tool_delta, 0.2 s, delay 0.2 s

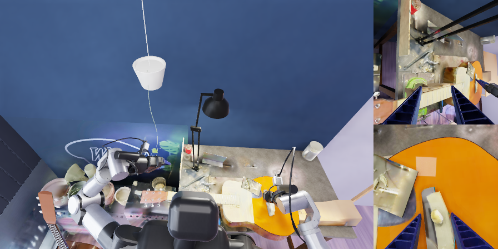R 482 1024 415, 7 87 50, 99 0 -14, 46. L -85 858 507, 63 65 41, 72 -70 0, 46. Camera 1157, 2 73 68, 100 -3 0

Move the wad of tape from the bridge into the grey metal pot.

R500500501500500500494 L500500500500500500499
